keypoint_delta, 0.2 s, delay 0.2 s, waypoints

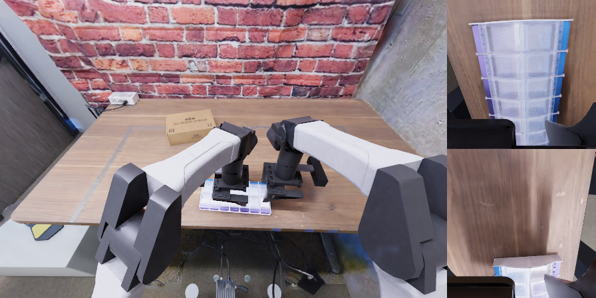R 127 508 296, -1 100 -8, -10 -8 -99, 74. L 61 511 284, 0 100 1, 10 -1 99, 74. Camera 544, -1 73 69, 100 2 0

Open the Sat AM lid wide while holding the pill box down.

R500505502501501502500500493 L495526496485505483484491484
